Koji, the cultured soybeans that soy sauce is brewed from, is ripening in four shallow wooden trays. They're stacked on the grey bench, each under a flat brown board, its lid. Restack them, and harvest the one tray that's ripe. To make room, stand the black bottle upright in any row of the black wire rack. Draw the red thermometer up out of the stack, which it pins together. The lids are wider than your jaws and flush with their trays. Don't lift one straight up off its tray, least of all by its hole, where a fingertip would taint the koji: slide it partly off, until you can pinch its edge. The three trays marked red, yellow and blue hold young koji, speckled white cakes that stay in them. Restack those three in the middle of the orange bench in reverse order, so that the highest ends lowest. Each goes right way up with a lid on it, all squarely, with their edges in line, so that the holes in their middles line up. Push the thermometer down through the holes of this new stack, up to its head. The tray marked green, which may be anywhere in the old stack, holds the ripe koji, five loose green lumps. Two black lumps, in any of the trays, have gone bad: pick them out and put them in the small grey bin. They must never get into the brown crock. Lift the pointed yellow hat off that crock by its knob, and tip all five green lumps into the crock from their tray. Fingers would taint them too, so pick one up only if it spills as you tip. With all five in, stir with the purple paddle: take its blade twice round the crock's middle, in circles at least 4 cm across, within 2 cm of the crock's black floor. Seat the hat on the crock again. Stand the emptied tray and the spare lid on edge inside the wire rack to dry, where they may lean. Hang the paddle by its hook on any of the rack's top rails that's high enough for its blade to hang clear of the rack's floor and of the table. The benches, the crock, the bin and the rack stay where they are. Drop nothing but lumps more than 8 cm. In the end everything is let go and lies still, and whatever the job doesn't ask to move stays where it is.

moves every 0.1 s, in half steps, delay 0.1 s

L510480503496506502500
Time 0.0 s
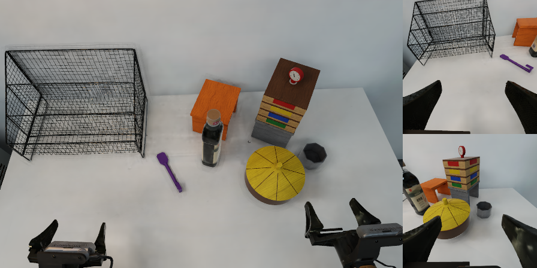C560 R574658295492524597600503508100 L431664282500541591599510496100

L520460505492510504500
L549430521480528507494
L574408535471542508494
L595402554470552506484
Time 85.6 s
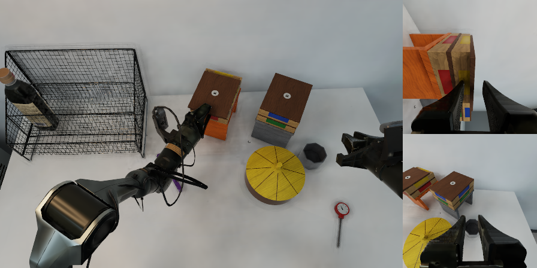C560 R584638327487553584599499516021 L504655356553499585500400499028

L476480460516494527507
L489476475531490552507
L499478490540488569514
L500482494540488575512
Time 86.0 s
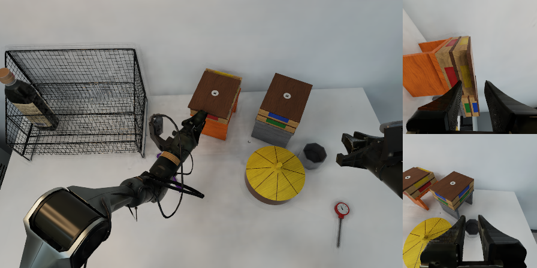C560 R584638327487553584599499516021 L501655351551501586518402491037

L500502496535488578506
L500518498533486582500
L500510498537486580515
L500502498539486581515
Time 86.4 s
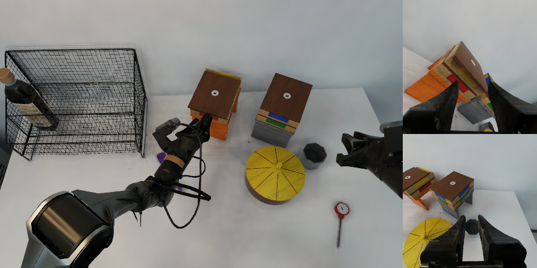C560 R584638327487553584599499516021 L501656350545505589560424475049

L500494500541486579508
L500486500543486579500
L500484500543486581500
L502482500543486581500
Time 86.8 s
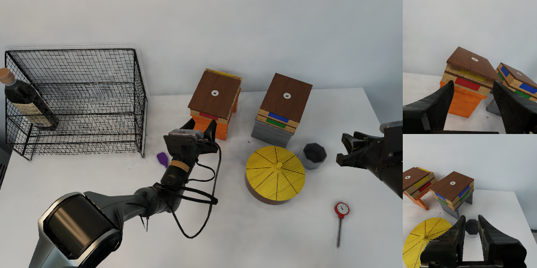C560 R584638327487553584599499516021 L501659349537506593588466467060

L507482516533490556500
L510482533520494529500
L508482529512496507500
L503486518506498500500
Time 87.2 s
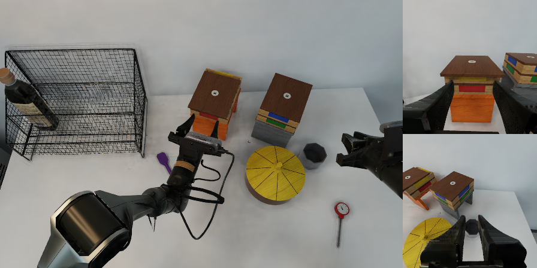C560 R584638327487553584599499516021 L503658351533502594594500467060

L497490510
L498490508
L498490508
L498490508
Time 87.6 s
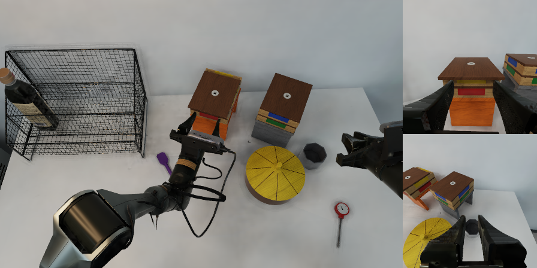C560 R584638327487553584599499516021 L504658352533501594594502467060

L498492506
L498496504
hold
hold
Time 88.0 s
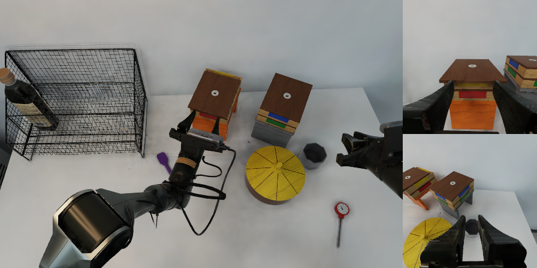C560 R584638327487553584599499516021 L503657353532500595595501468060

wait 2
L502498506
L503498512
L505500516
L505502516
L505502514
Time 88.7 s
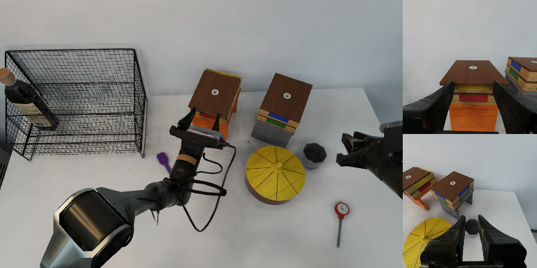C560 R584638327487553584599499516021 L503656355532500595595500468060

L505502514
L505502510
L505502508
L506502504
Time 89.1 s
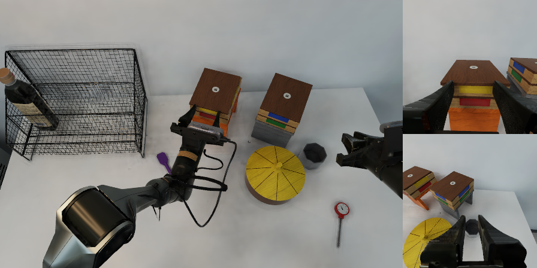C560 R584638327487553584599499516021 L504656357531500595595500469060

L506502502
L504502500
L504502498
L504502498
L504502498
hold
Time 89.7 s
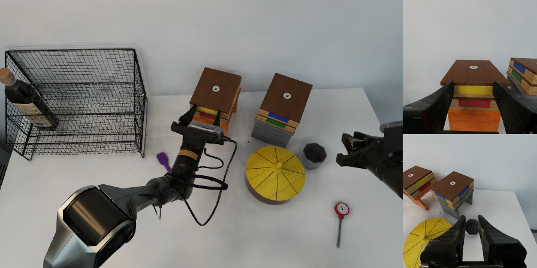C560 R584638327487553584599499516021 L504656358531500595595500469060

hold
hold
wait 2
R484500503496494502500 L493476486506500496500
R469500508492488504500 L484450469512498493500
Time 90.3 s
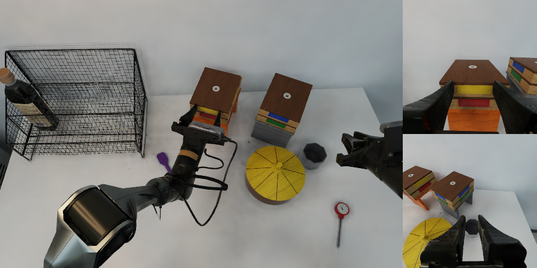C560 R584638327487553584599499516021 L504657358532500595595500468060

R434516506476478507505 L475448452505502478514
R402534502461466510505 L467450444500504464514
R386554489446466505517 L473470458485508447507
R387564479438468498515 L480484475476512440500
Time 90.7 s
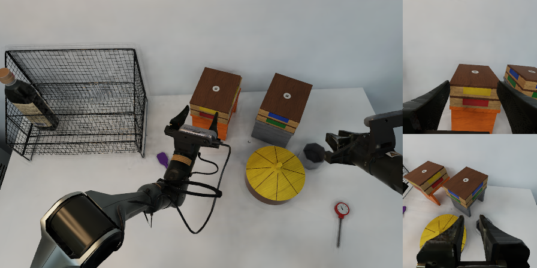C560 R573640327475562575596506527029 L500651352532497595594490468073

R401562474439478486507 L481482487474514434500
R420560473441484476500 L479480491474514432500
R435554480452494467500 L474480492474512432516
R447548487460502460500 L475478490474512432516
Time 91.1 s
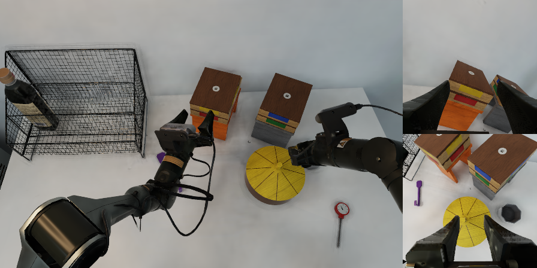C560 R556649323471584546592511537040 L497648350537497593582453466078

R466562492476504466500 L475480490472512434508
R486580497487506475500 L475480488472512434500
R498562500495502488500 L475480488470512434500
R500536502498500494500 L475482486470510434500
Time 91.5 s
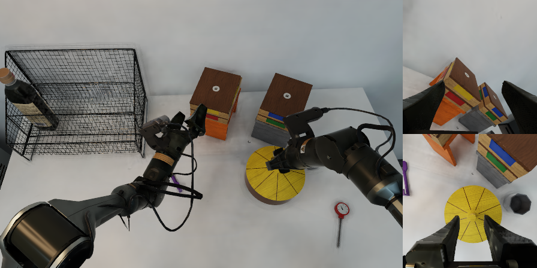C560 R550658321486593534594502534040 L494645349541497591557422472089

R500514504 L475482484470510434511
R500508504 L475484484468510434511
R500508502 L475494486466510436505
R500510502 L477504489464508438500
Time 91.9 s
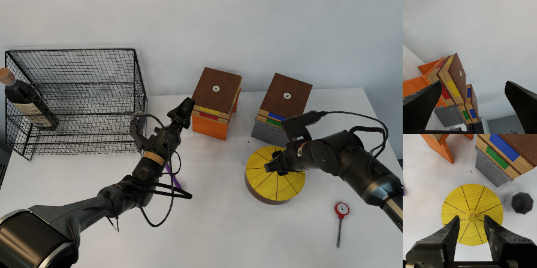C560 R550660321487593534594501534040 L490643348544498590523404486099

R500508502 L485506491475506458500
R500506500 L491502491487502477500
L496498494496502492500
L496496494
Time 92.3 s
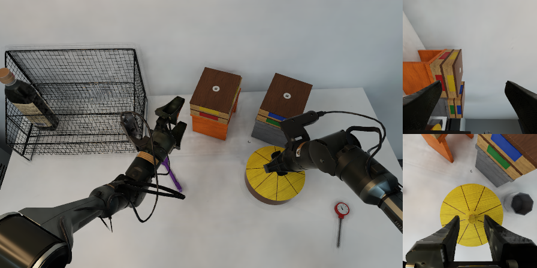C560 R550661321488593534594500535040 L488644347546500589501400499099

L496494494
L496494494
L496494496
L498494498
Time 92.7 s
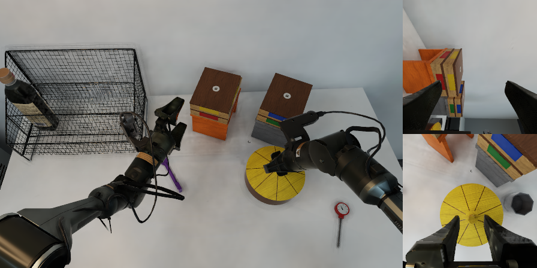C560 R550661321488593534594500535040 L487644347546500589500400500099

L498496498
hold
hold
hold
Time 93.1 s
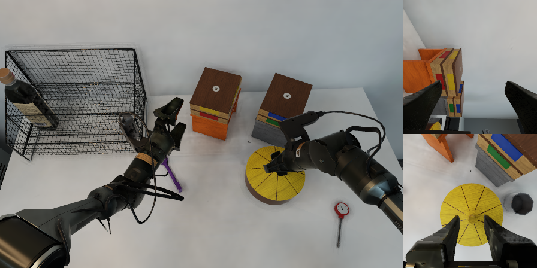C560 R550661321488593534594500535040 L487644346546500589500400500099

hold
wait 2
R500516500
R500530502
R500538502
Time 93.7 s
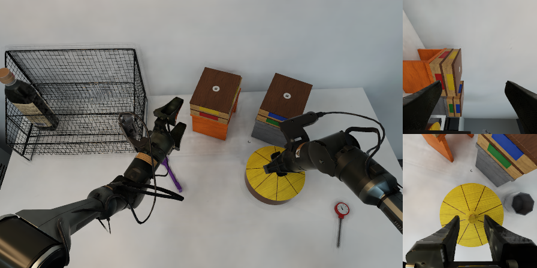C560 R550663321488593534594500535040 L487643346546499589500400499099

R500540502
R500526504
R500512504
hold
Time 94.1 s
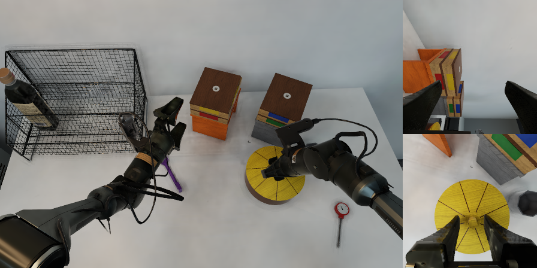C560 R550669321488593533594500535040 L487643346546499589500400499099

hold
hold
hold
R500500500500500500460
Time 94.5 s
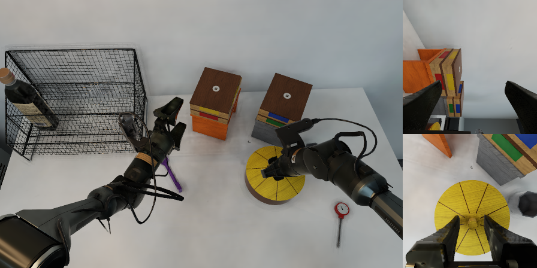C560 R550669321488593534594500535040 L487643346546499589500400499099

R500500500500500500460
R500500500500500500476
R500500500500500500488
R500500500500500500487
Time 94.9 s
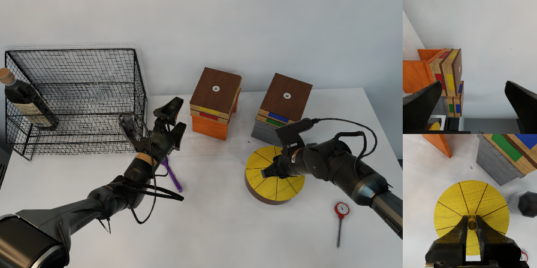C560 R550669321488593534594500535014 L487643346546499589500400499099

R500500500500500500487
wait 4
R500474502502500500490
R498448504504500502490
R534434508500514504490
R567422514496528508490
R609444515491546511490
R632472510487554513490
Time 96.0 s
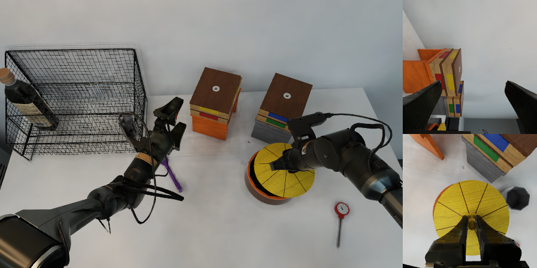C560 R557663322491595531597502525014 L487643346546499589500400499099

R642494503491556511490
R644504499498556508490
R644510501504552500490
R644516501506550494490
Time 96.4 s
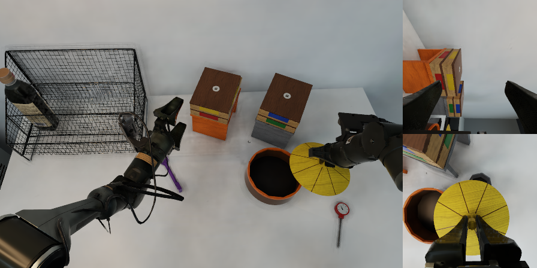C560 R582663322496596528599506491014 L487643346546499589500400499099

R646516509511546489490
R651516513513544485490
R645518519513540485490
R639522523513536487490
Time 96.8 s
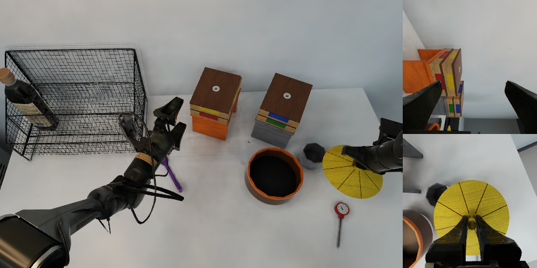C560 R605668322509595530594502465014 L487643346546499589500400499099

R591540516509522491490
R547554511506510494490
R519554509506504496490
R508556506
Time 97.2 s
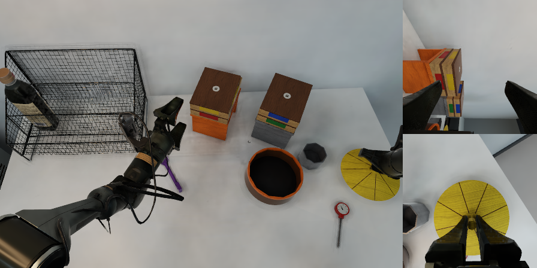C560 R619677323516594530589499454014 L487643346546499589500400499099

R505550510506500498490
R505548510506500496490
R507526510506500496490
R505506510506500496490
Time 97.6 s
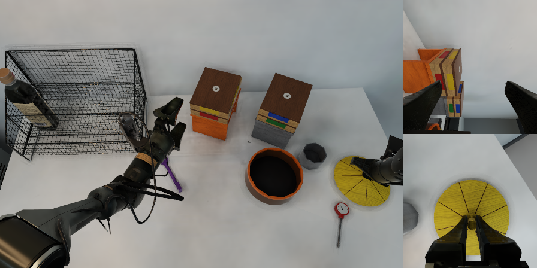C560 R619687323516594530589500453014 L487643346546499589500400499099

R503498510
R502496506
R504496506
R504496506
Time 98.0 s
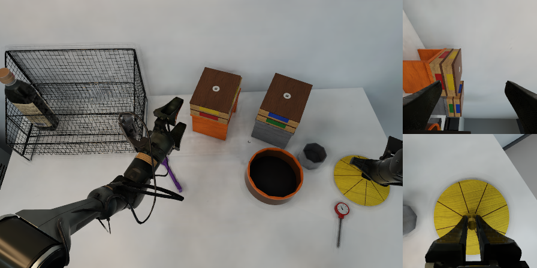C560 R619688324517594531588500453014 L487643346546499589500400499099

R504496506
R502496506
R502498504
R502498504
R502498504
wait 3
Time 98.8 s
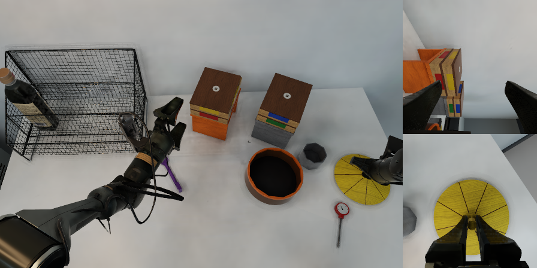C560 R620688324518593532589499454014 L487643346546499589500400499099

hold
R500500498500502502527
R500500498500502502527
R500500498500500502520
R498500498
hold
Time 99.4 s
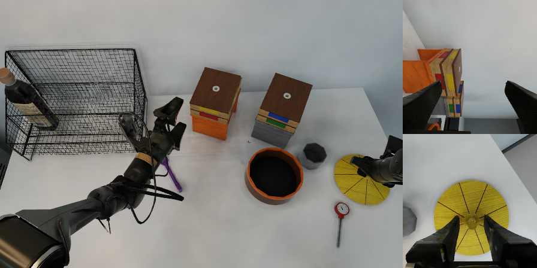C560 R620688324518593532589499454040 L487643346546499589500400499099

hold
hold
hold
hold
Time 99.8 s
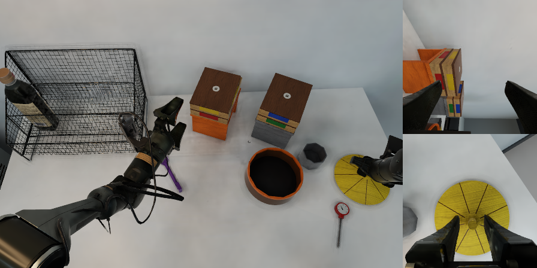C560 R620688324517593532589500454040 L487643346546499589500400499099

hold
hold
hold
R504476504502500498500 L518492503496504500500
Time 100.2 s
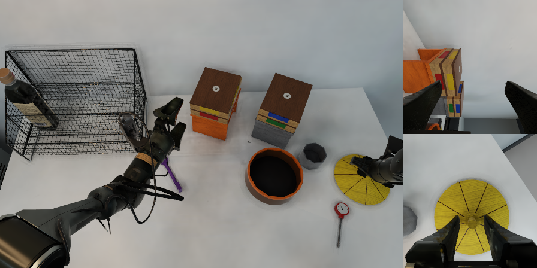C560 R619688324517593532589500454040 L487643346546499589500400499099

R505454508504500496500 L536486506494508500500
R494422508508496496494 L579486511484516505500
R482398505512492499494 L618488511473524508500
R442396502522472503500 L646494511465528516500
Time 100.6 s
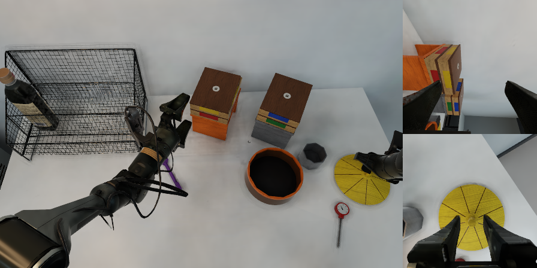C560 R619678325518592535589500455035 L496640348551505586501400506099

R406402504532456506500 L654500511461528520500
R385402507542446503487 L649516515458522525500
R381402507546444501487 L641528517458516529500
R385398505550446495493 L633542514458510533500
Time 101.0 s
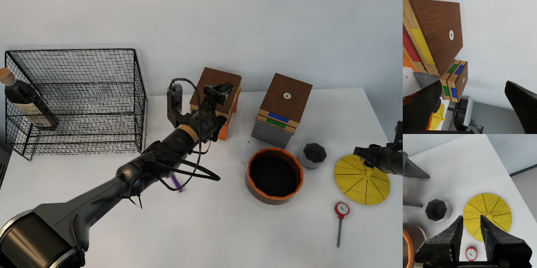C560 R607662327506584554597509476025 L518638351560524576511403521099

R392394501555448491500 L626550510460508536500
R400394496557454485500 L610562503462502534500
R406396490559458482500 L598572498466498536500
R438432492539474488500 L580584495470494532500
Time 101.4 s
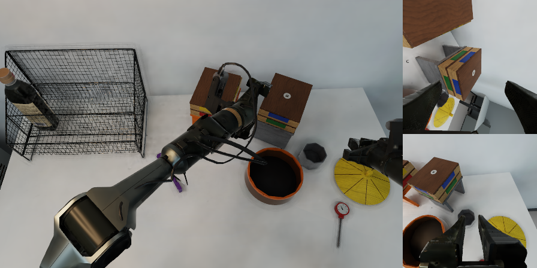C560 R590644327491563577600506506021 L539644354557548566528412539099

R468468494520486493500 L566592496472492530500
R490494497506496498500 L546584505481494521500
R494504496 L527572512489496513500
R494504496 L511546511496498506500
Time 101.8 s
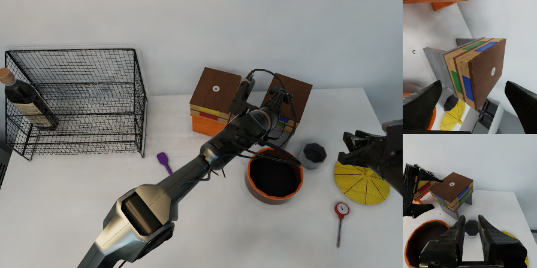C560 R585637327487553584599500516021 L550656355548563561538422550099

R494504496 L506522504
R496504498 L502508500
hold
hold
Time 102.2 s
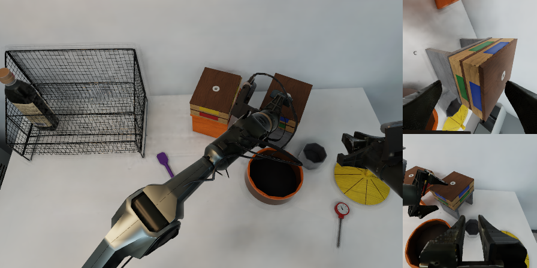C560 R584638327486553584599500516021 L551660356547564561538423552099

hold
L502504498
L500506498
L500506496
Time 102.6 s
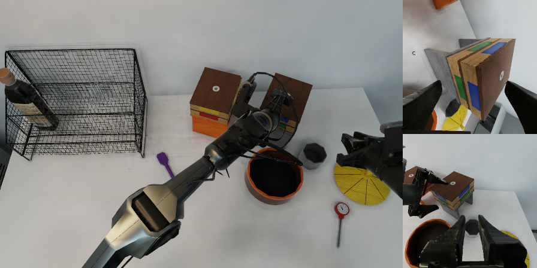C560 R584638327487553584599500516021 L551660356547564561538423551099

L500504496
hold
hold
hold
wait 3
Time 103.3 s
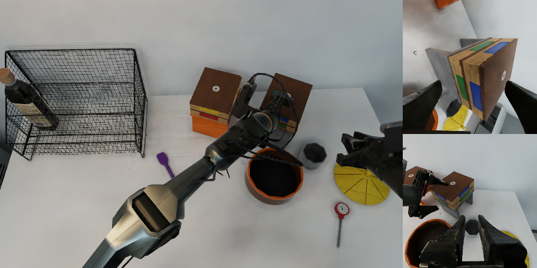C560 R584638327487553584599500516021 L551661356546565561539424552099

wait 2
L502496500
L502496500
L502512500498500502500
L500528500496500504500
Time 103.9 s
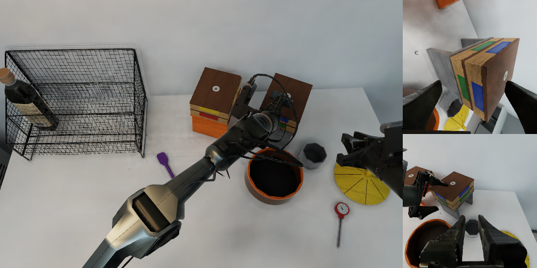C560 R584638327487553584599500516021 L551661356546565560539424552099

L502542500494500506500
L502552498494500508500
L497540488494502508500
L491536475491502511500
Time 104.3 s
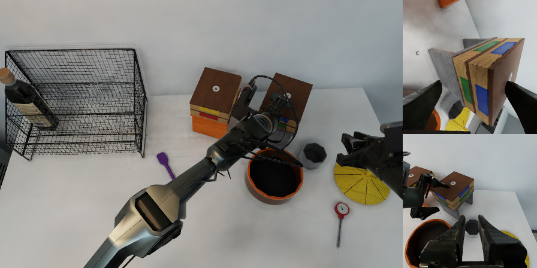C560 R584638327487553584599500516021 L551663356545566560540425552099

L488536467489502513500
L486536461487504513500
L484538459485504513500
L483536457485504515500
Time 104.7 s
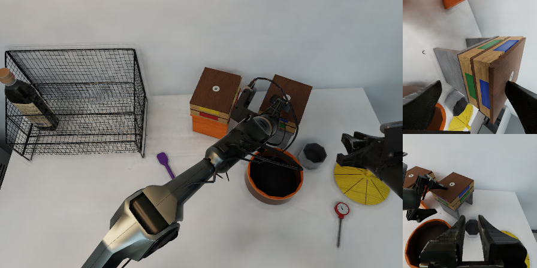C560 R584638327487553584599500516021 L550663353544568559542426553100

L483536457487504515500
L481536457487504515500
L490518473492502507500
L497504490496500502500
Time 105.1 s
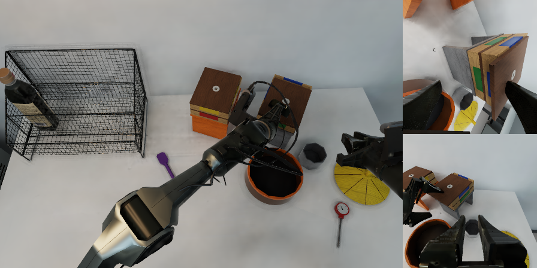C560 R584638327487553584599500516021 L548663348543571556545429554100

L502490500498500498500
L504474506502498496500
L504476506
L504484504
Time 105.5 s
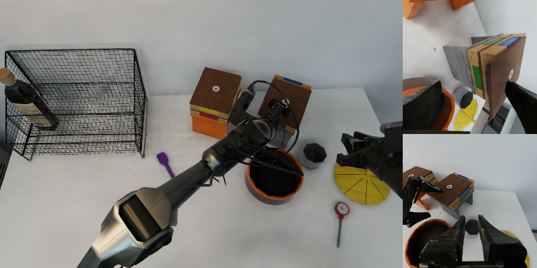C560 R584638327487553584599500516021 L548661348543570557545429554100

L502496502
hold
hold
hold
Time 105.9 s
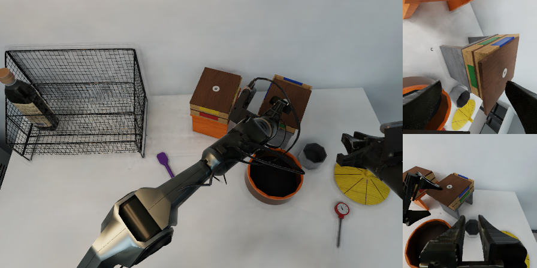C560 R584638327487553584599500516021 L548659349543570557544428554100

L500504500
hold
hold
hold
L506494498507510484487
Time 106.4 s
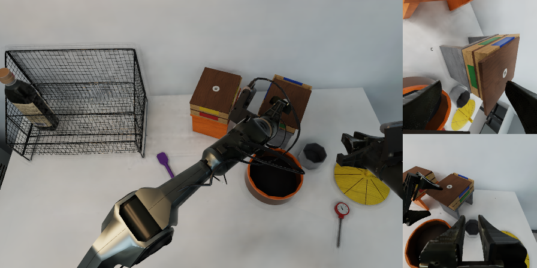C560 R584638327487553584599500516021 L548659349543570557544428554100

L510486497516520469487
L512476497525520457481
L506462502533516452486
L504456506539506452480
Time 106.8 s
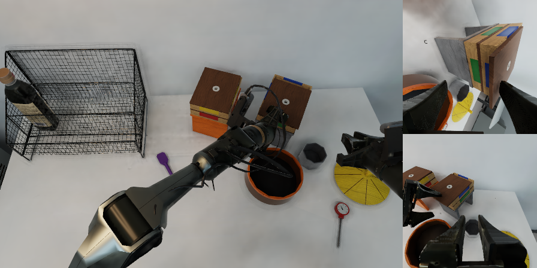C560 R584638327487553584599500516021 L550661346560557556536418544075

L503454510545500453486
L501466516549488459481
L499478520552482463486
L499478520556474467480
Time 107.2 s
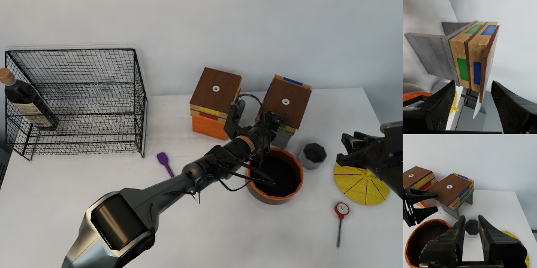C560 R584638327487553584599500516021 L551657348569530566517405526053

L499480514556470471486
L498484506539478482494
L494486502521486491500
L494486504510494497500
